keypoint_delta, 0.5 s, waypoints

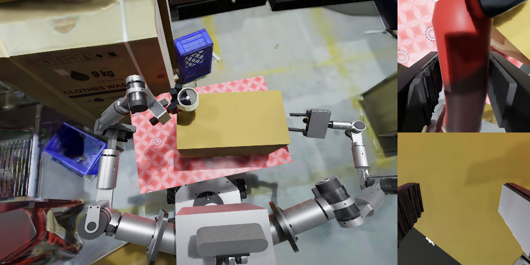R 488 921 330, -95 26 17, 4 64 -77, 72. L -166 759 303, 5 100 5, 65 1 -76, 36. Camera 1116, 0 96 28, 100 0 0

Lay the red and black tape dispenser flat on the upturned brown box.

R500500500500497504500503497 L643508509465501514526502467
